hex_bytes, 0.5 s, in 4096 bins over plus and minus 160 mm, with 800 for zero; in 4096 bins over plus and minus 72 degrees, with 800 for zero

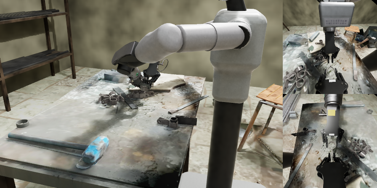R 32 458 1296, -27 76 -60, -91 0 41, 12. L 10 457 1249, 31 67 68, 91 0 -42, 37. Camera 565, 0 37 93, 100 1 0

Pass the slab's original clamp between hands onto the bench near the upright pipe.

7FF80E8027F980280382C80780B80B800800800FFF
